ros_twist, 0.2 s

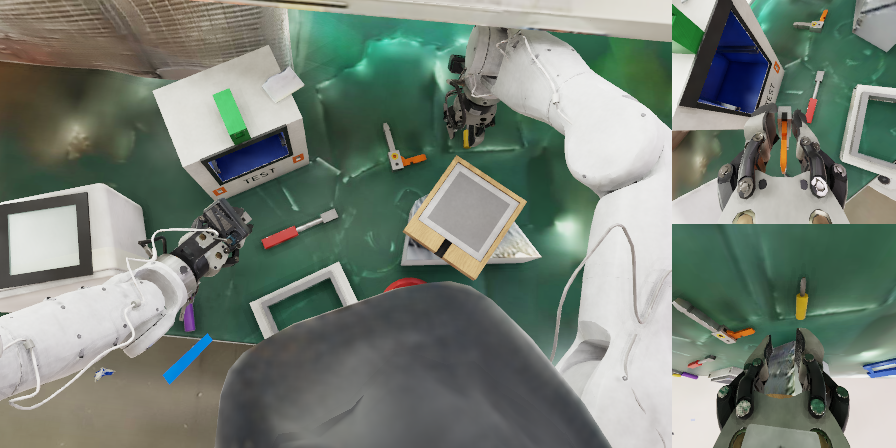R 460 -386 60, -15 9 -98, -43 -90 -2, 31. L 408 86 185, 45 -68 -58, -90 -34 -29, 19. Camera 179 -8 1038, 19 -7 -98, -34 -94 0

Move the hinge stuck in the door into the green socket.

right_twist: {linear: {x: -0.006, y: -0.099, z: -0.011}, angular: {x: -0.10, y: -0.08, z: 0.15}}
right_gripper: {position: 0.032}
left_twist: {linear: {x: 0.003, y: -0.010, z: 0.026}, angular: {x: -0.06, y: -0.20, z: -0.24}}
left_gripper: {position: 0.000}
